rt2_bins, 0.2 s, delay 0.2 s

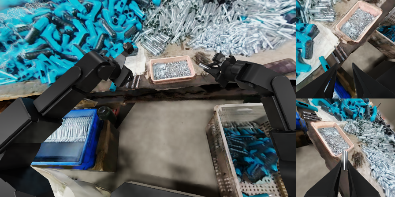R 666 -98 694, 58 65 -48, 81 -42 42, 16. L 577 216 716, 48 -26 -84, -57 -82 -8, 38. Camera 243 41 1149, 48 15 -86, 17 -98 -8

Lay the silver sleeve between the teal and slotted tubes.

0 118 145 130 120 109 147 255 126 111 134 131 125 101 155
